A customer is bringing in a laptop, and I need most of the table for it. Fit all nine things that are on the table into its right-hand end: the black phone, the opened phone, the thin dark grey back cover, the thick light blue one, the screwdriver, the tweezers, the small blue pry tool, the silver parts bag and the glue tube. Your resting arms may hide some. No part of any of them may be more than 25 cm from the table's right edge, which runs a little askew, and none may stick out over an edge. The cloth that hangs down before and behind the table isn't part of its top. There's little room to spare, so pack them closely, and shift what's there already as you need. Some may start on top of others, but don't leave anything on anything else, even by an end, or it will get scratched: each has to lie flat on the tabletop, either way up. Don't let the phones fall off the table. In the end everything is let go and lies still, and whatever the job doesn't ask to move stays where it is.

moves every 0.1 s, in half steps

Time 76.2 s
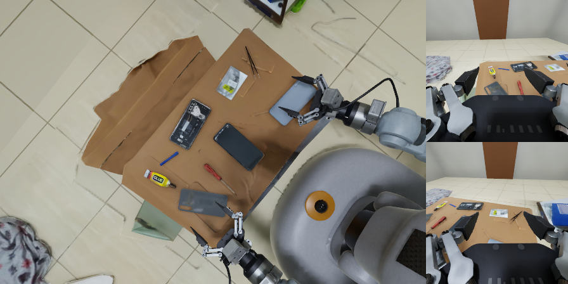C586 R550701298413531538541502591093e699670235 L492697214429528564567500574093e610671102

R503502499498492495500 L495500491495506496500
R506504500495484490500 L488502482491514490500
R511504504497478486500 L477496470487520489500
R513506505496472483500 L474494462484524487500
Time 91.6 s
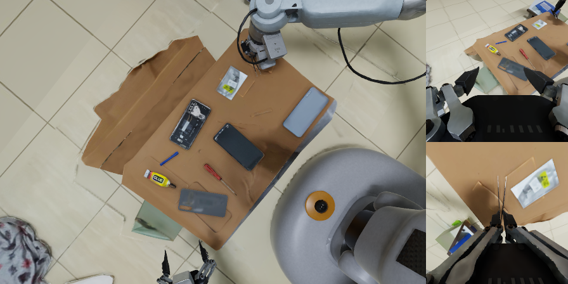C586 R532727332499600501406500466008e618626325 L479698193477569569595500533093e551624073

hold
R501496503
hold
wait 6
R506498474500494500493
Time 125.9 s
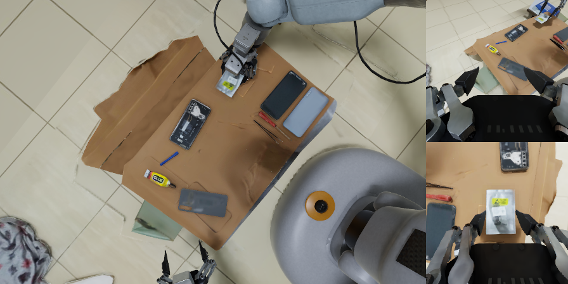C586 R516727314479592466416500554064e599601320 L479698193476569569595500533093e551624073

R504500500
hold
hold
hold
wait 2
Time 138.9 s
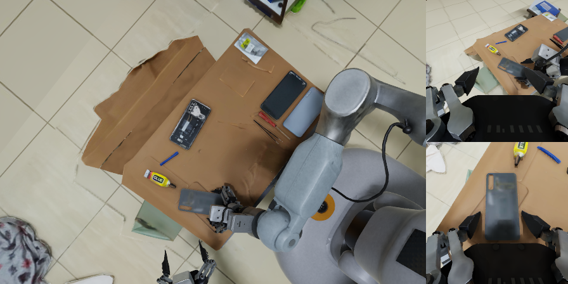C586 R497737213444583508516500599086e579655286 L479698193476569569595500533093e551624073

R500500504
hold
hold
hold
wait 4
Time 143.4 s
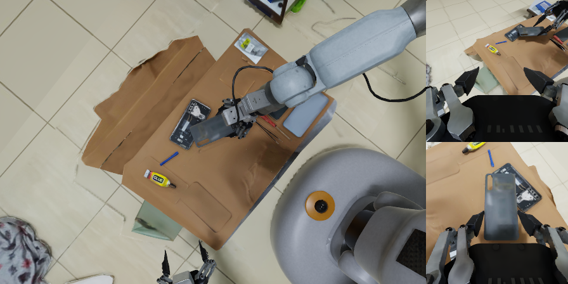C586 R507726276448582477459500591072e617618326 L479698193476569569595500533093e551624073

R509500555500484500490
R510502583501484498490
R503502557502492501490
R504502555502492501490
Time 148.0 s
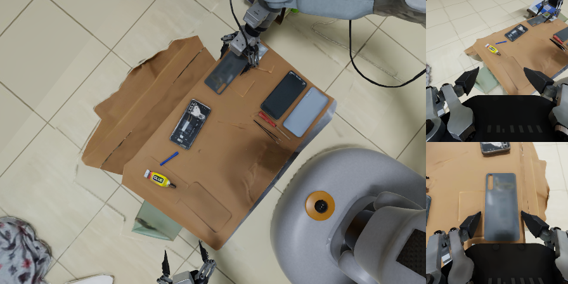C586 R515737326463582456424500565084e608625322 L479698193476569569595500533093e551624073

R495474491
R489450485500502500500
R474450466502504501500
R467468448502504501500
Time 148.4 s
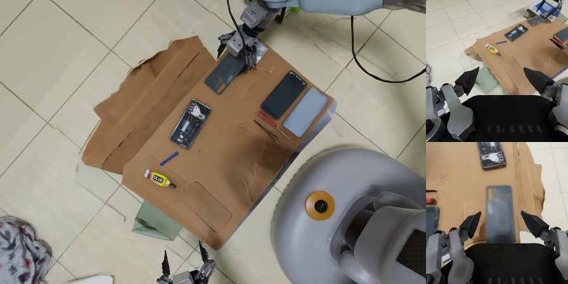C586 R512730324462582458426500567084e610620323 L479698193476569569595500533093e551624073

R464478432500502500500
R476486456
R470488456499502502500e498504499
R463490451500506500500e496508499
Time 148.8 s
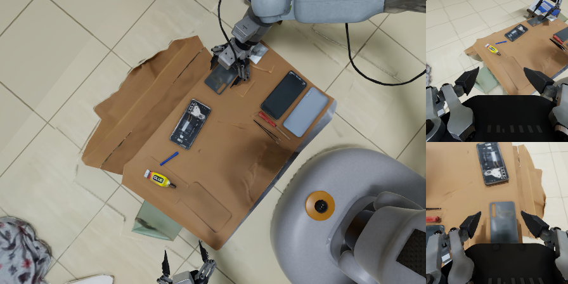C586 R505727312461583459428500569084e609619323 L479698193476569569595500533093e551624073

R459488435499504502500
R473492453
R473496453500502500500
R463496451500506500500
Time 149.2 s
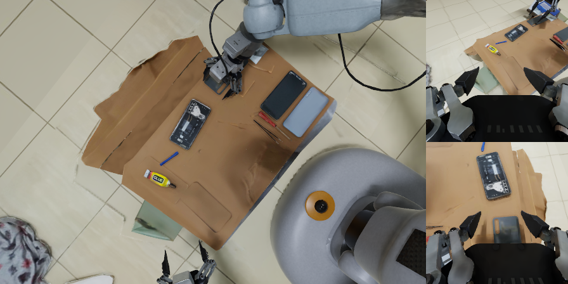C586 R499727303460583460430500571084e607619322 L479698193476569569595500533093e551624073

R456492431499504502500
R471494454
R474498456500502500500
R467500453500506500500
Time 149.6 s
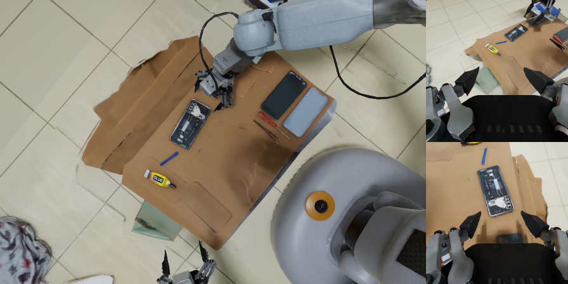C586 R492726293459583462432500573084e603620321 L479698193476569569595500533093e551624073

R460498433498504499500e478522485
R473498453e487520490
R470498456499504502500
R464500454501506503500
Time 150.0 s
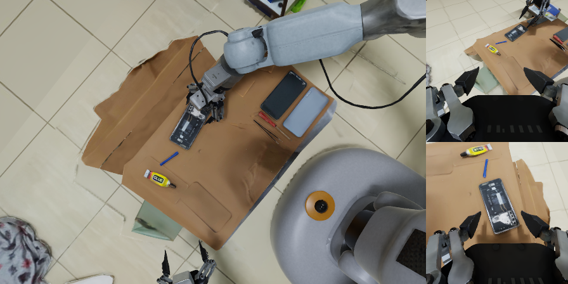C586 R487726285458583463434500575084e599623318 L479698193476569569595500533093e551624073

R460500431500504500500
R473500453
R472500457499502502500
R466504455500506500500
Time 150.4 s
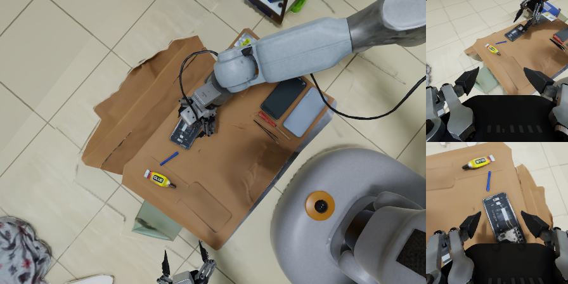C586 R479726272456582464437500577084e593626314 L479698193476569569595500533093e551624073

R461504435500506500500
R472500457
R474502462
R467506463500506500500
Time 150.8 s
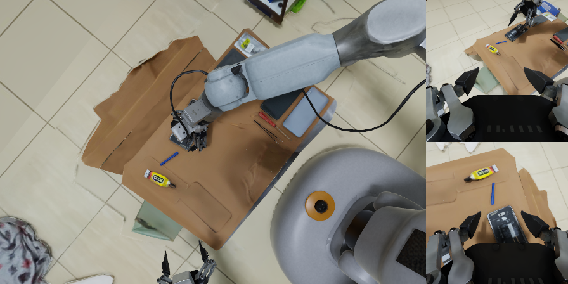C586 R473727262455582465439500579084e587628310 L479698193476569569595500533093e551624073

R467504453
R475504465
R481502482502504501500
R484502485
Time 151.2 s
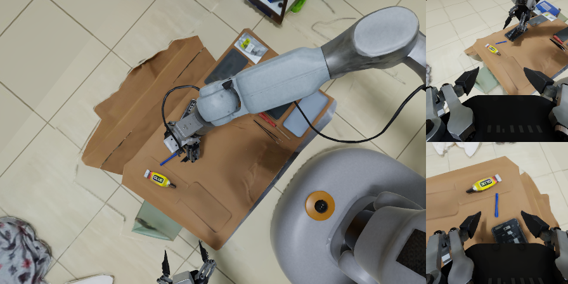C586 R469728256455582466440500580084e583631306 L479698193476569569595500533093e551624073

R488502482
R489502483e483490489
R489502489e485488490
R491502496502502501500
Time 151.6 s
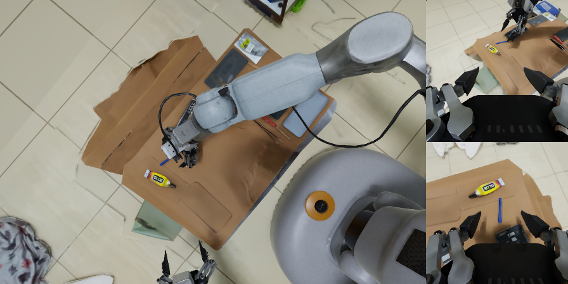C586 R467728252454582466440501580084e580630303 L479698193476569569595500533093e551624073

R489500496
R490502492
R492502493
R494500498
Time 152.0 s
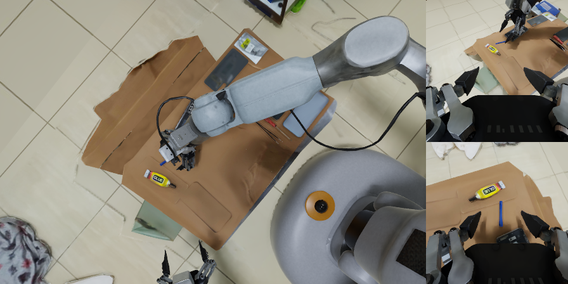C586 R465728250454582466441500581084e579630302 L479698193476569569595500533093e551624073

R497500503e494490498
Re496490499
R498500506
R498498506
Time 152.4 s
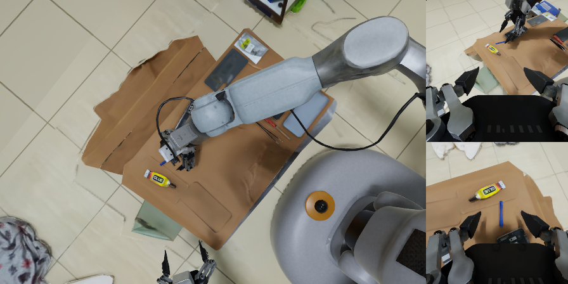C586 R465729250454582466441501581084e578630301 L479698193476569569595500533093e551624073

R498498506
R499498504
R499498504
R499498504
R498498506
R498498506
R499500504
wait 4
R499506502500502500460
R499512502500502500460
R503516499500500500460
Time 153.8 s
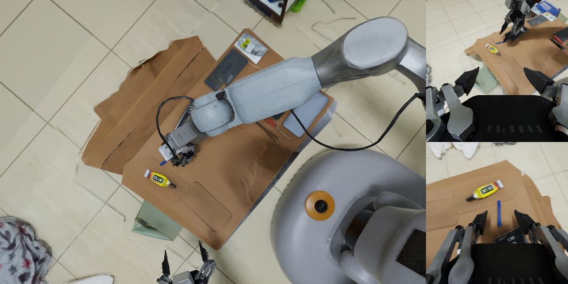C586 R465730251453582467442500581052e578630301 L479698193476569569595500533093e551624073

R503518497500500500460
R503518499501500498473
R503518499501500498484
R501516496501500498495
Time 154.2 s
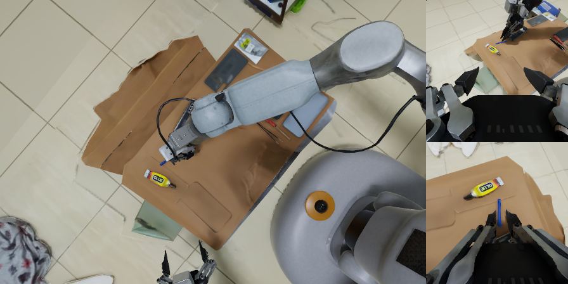C586 R465733251454582467442500582020e577631300 L479698193476569569595500533093e551624073

R503518497
R503518497
R503520499
R503516499
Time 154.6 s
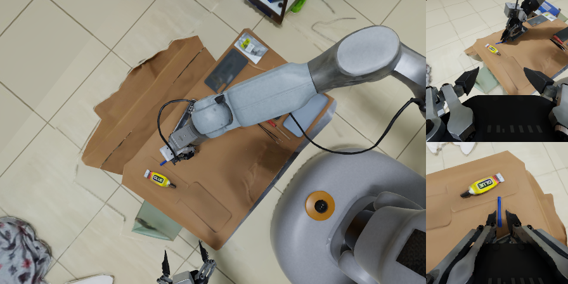C586 R465736251454583468442500582020e577633299 L479698193476569569595500533093e551624073

R503508497
R503504497
R503502497
R503502497
R503502497
R503502497
R503502497
R503502497
R503502499
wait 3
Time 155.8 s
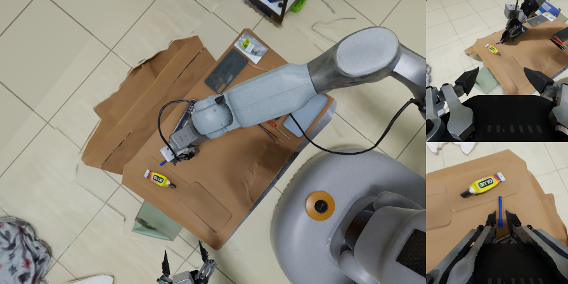C586 R465736250454583468442500581020e577633299 L479698193476569569595500533093e551624073

R500502500498500499480
R500502500498500499480
R499502502500502500487
R499500502502500501492
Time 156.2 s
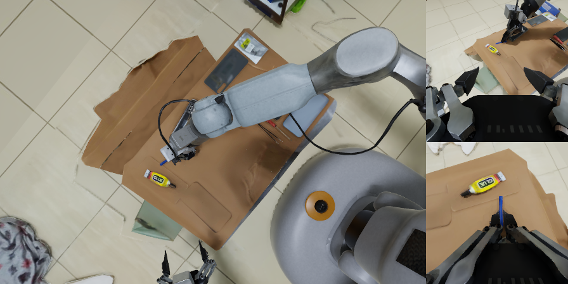C586 R465736250454583467442500581009e577633299 L479698193476569569595500533093e551624073

R500500500500500500492
R499500502500500500492
R499488502
R499478502
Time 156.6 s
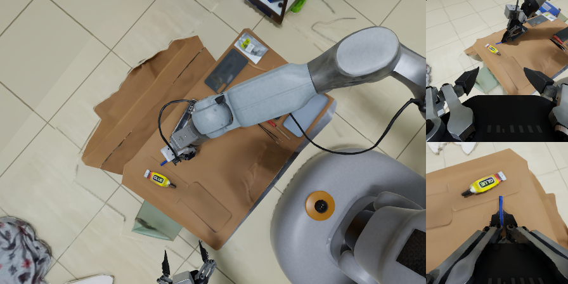C586 R466736250455583467442501581009e577633299 L479698193476569569595500533093e551624073

R497452501
R496434500
R494452500
R494480500
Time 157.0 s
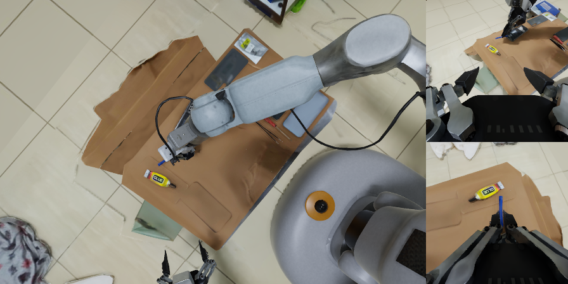C586 R465727250454583467442500581009e578629302 L479698193476569569595500533093e551624073

hold
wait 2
R518496524
R538494545500496500492
R548496559500494500492
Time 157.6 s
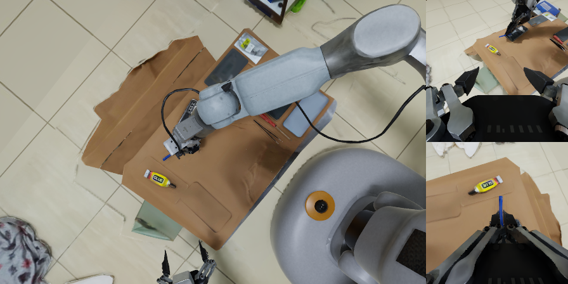C586 R470727256455583466441501580009e582627306 L479698193476569569595500533093e551624073

R549494556502494501492
R551494552500494500492
R534496533
R532498538500496500492
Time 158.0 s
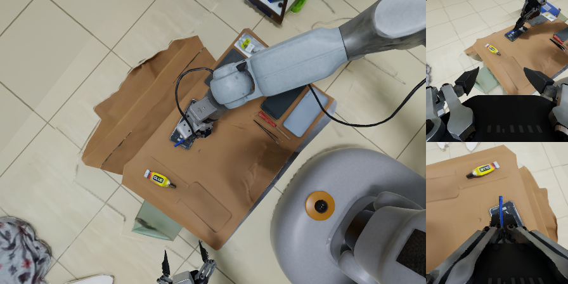C586 R479726265456583464438501578009e590624313 L479698193476569569595500533093e551624073

R542496540499494502492
R549498560502496501492
R536498540
R534496535500494500492
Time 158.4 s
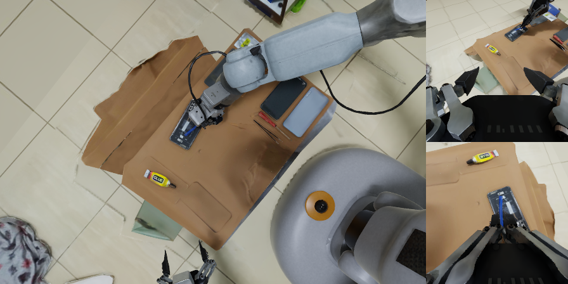C586 R487726274457583463435500576009e598621318 L479698193476569569595500533093e551624073

R542496540499492502492
R549500562502496501492
R535500542
R533498537500496500492
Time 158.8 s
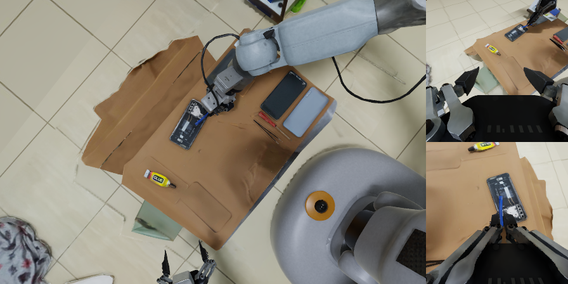C586 R495726283458583462433500574009e605619322 L479698193476569569595500533093e551624073

R542498542500494500492
R549500560500496500492
R533500541e534504511
R533502541500496500492e534508511
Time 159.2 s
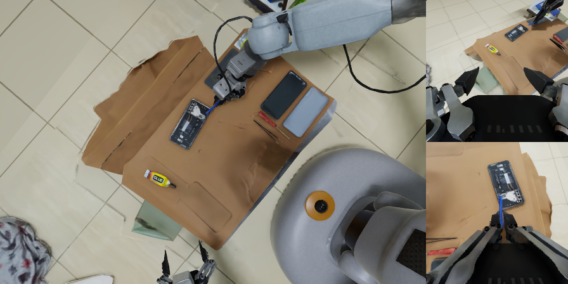C586 R503726292460583460430500571009e611618324 L479698193476569569595500533093e551624073

R541500544500494500492
R548504559500496500492
R533504543
R533506543500498500492
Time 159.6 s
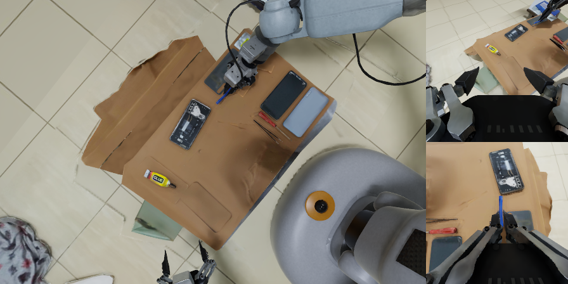C586 R511726301461582459428501569009e618618326 L479698193476569569595500533093e551624073

R542506546500494500492
R549512560
R535510544502498501492e526510504
R528514532e519514501
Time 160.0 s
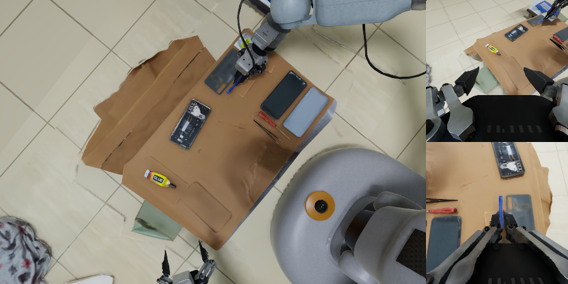C586 R519728310462583458426500567009e622619327 L479698193476569569595500533093e551624073

R522514526499498502492
R523516528500498500492
R519516523
R514514518
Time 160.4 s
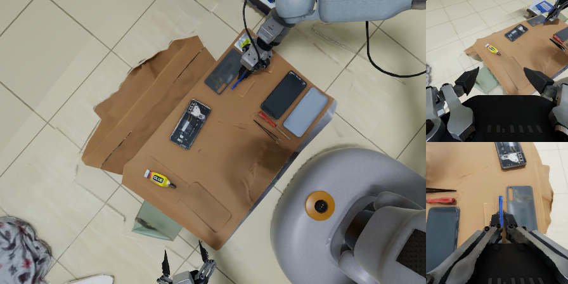C586 R522731314462582457425500566009e624620327 L479698193476569569595500533093e551624073

R511514511
R506516507
R504518501
R500516500
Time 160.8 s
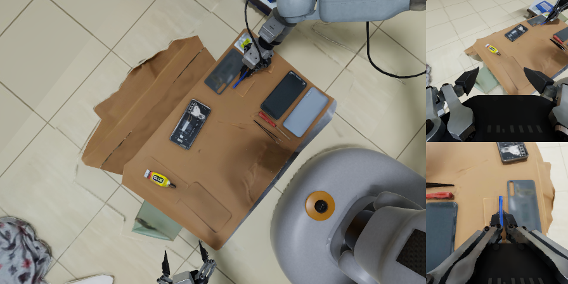C586 R524734316462582457425500566009e624621327 L479698193476569569595500533093e551624073

R498516499
R498514499
R500508500
hold
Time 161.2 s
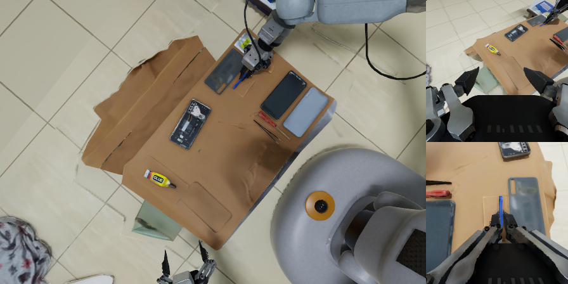C586 R524736315463582457425500566009e623622326 L479698193476569569595500533093e551624073

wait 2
R498500499500498500514
R498500499500498500514
R500500500500498500511
R500500500500500500505
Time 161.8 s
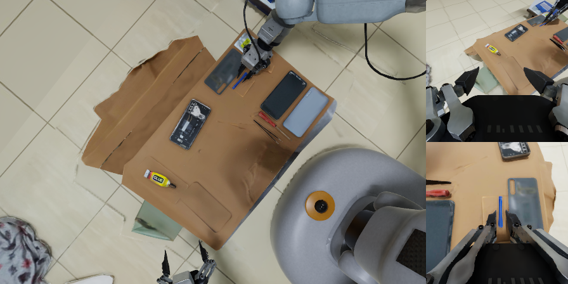C586 R523736316463582457425500566020e622622326 L479698193476569569595500533093e551624073

R501502498
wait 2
R496474494
R489448489501498498500
R468448472503494499500
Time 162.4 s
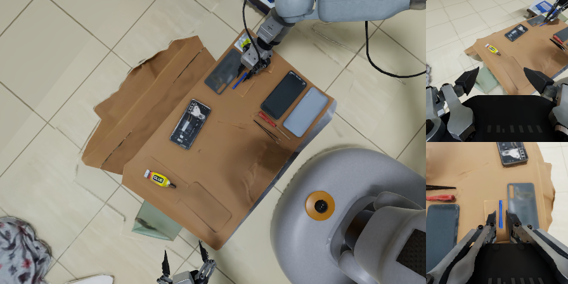C586 R522731314464583458424501565021e622620327 L479698193476569569595500533093e551624073

R451464460505492498500
R444474446506490496500
R461480463503494499500
R462488466503494499500e469508490
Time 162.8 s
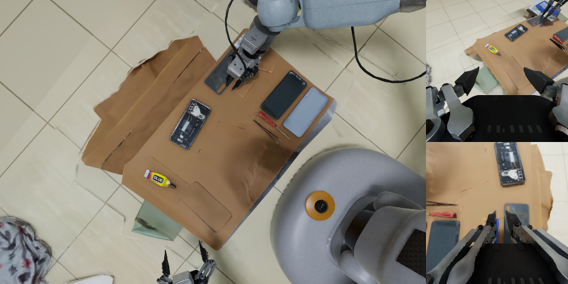C586 R513726307468585459421500562021e615618325 L479698193476569569595500533093e551624073

R457496462506494496500
R439490442503492497500
R459492462503494499500
R460496471505494498500
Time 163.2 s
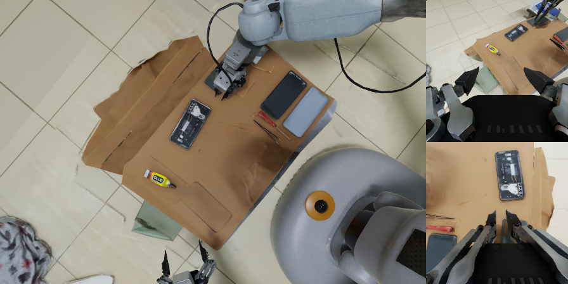C586 R505726298471587460419500558021e605619322 L479698193476569569595500533093e551624073

R453500467506494496500
R441498447506492496500
R459498467503494497500
R460500471504494500500e460514476
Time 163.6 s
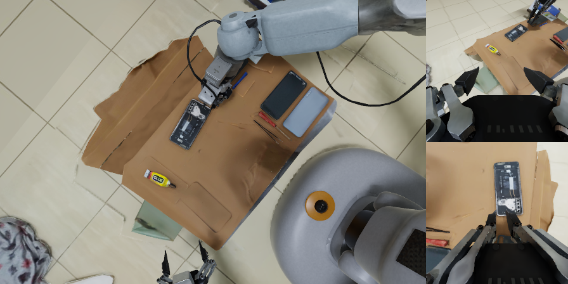C586 R496726290476589462416500554021e595620317 L479698193476569569595500533093e551624073

R457504472505496498500e458518471
R457504457503494497500
R464502466503494499500
R476502484
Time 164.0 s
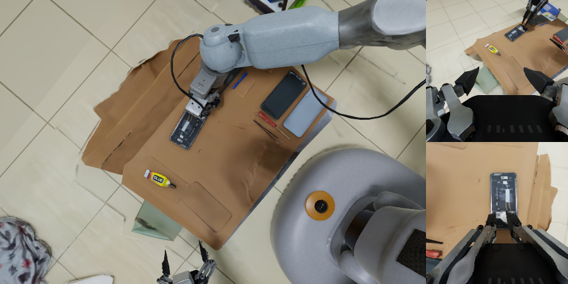C586 R488727284478590463414500551021e587622311 L479698193476569569595500533093e551624073

R481504488503498499500
R484504487
R485504483
R489504489501498498500
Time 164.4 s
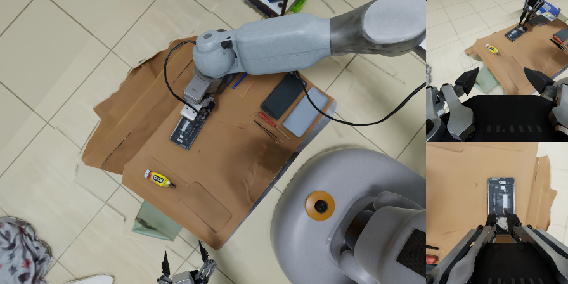C586 R485728281479591464413500550021e583623308 L479698193476569569595500533093e551624073

R490504492
R488502491503498499500
R490504492
R491502490
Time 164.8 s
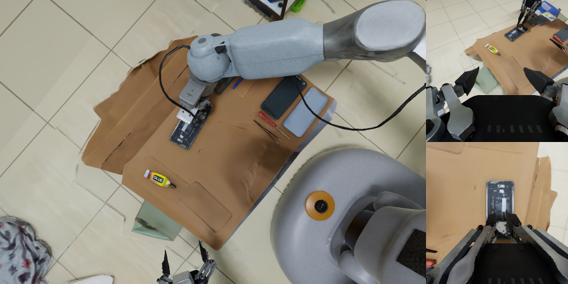C586 R482728279480591465413499549021e581623306 L479698193476569569595500533093e551624073

R495502496
hold
hold
hold
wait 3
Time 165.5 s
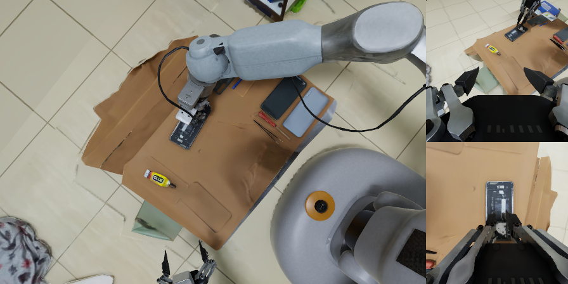C586 R482728279480592465413500549021e580624305 L479698193476569569595500533093e551624073

R501506498501500498540
R501512498501500498540
R500516500500500500540
R501518503500500500540
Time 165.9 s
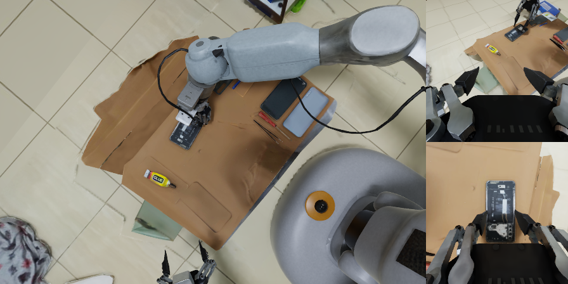C586 R482730279481592465413500549059e579625304 L479698193476569569595500533093e551624073

R501518503500500500529
R500516500500498500517
R499516502500500500506
R499514502
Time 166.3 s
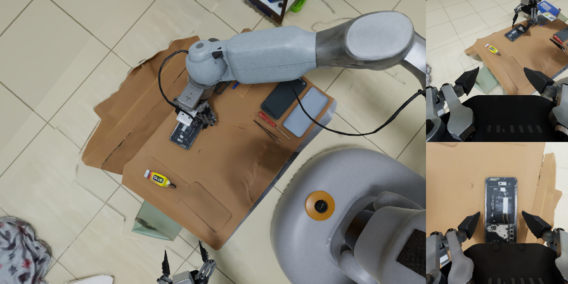C586 R482734279481592465413501549087e578627303 L479698193476569569595500533093e551624073

R499514502
R497514501
R497514501
R499508502
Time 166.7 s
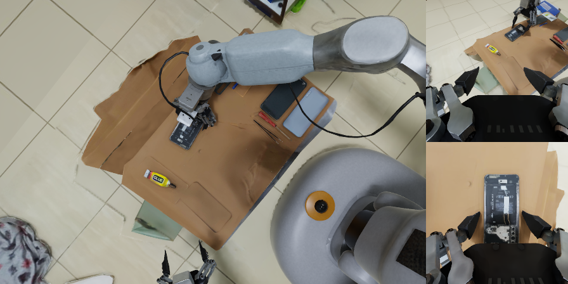C586 R482737279481592465413501549087e578629302 L479698193476569569595500533093e551624073

Re504510500
Re504510501
hold
hold
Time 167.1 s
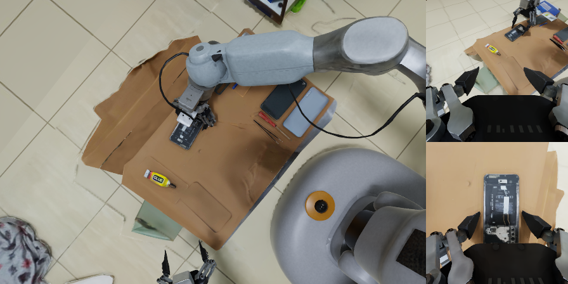C586 R482737279481592465413500549087e578630302 L479698193476569569595500533093e551624073

hold
hold
hold
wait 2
R500500500500500500473
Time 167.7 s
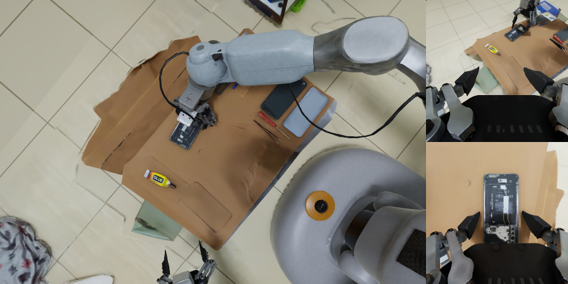C586 R482737279481592465413500549085e578630302 L479698193476569569595500533093e551624073

R500500500500500500473
R500500500500500500479
R500500500500500500488
R500500500500500500488
R500500500500500500487
R500488500
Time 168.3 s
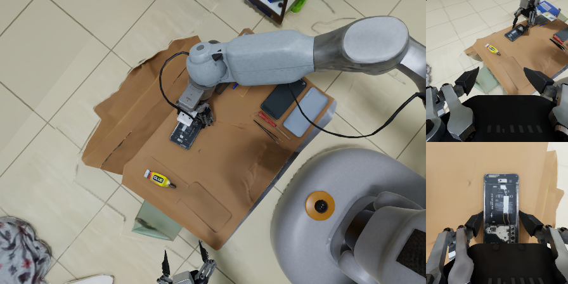C586 R483737279481592465413501549074e579629302 L479698193476569569595500533093e551624073

R500478500
R497452501
R494434500
R492452499
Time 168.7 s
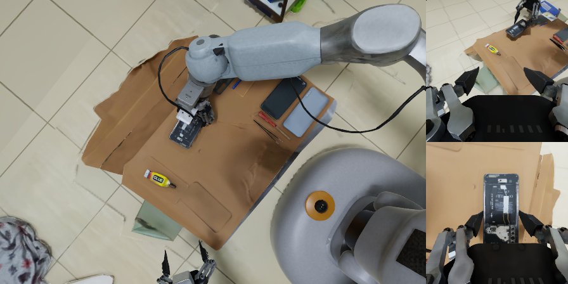C586 R483729279481592465413501549074e580625305 L479698193476569569595500533093e551624073

R495480496
R500498496
hold
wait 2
R522496515
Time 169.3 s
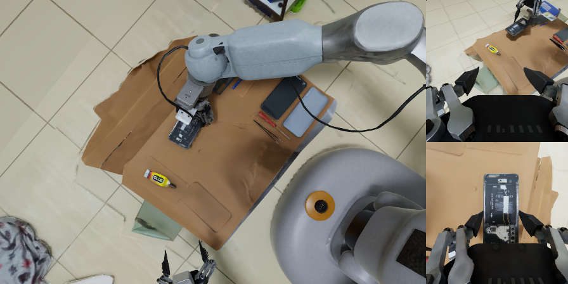C586 R483727279481592465413501549074e582624306 L479698193476569569595500533093e551624073

R546494531500504500490
R558492544502506501490
R561490537502506501490
R562492533500504500490
